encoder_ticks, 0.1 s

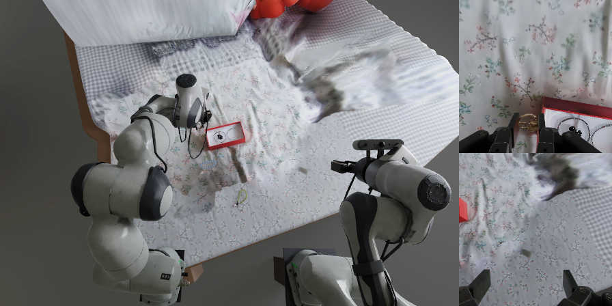R joints -5 -65 -5 -162 -1 125 -10, 346 -352 393, 47 0 -88, 4 -100 2, 88. L joints -5 21 -7 -114 0 136 -35, 597 181 123, 1 -4 -100, 40 -92 4, 27. Camera 75 49 1190, 35 -1 -94, 2 -100 2
1991,1314,1987,201,2036,3466,1929,88,1997,2292,1965,745,2051,3598,1647,27

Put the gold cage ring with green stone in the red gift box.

1991,1314,1987,201,2036,3466,1929,88,1959,2301,1963,752,2060,3618,1589,0
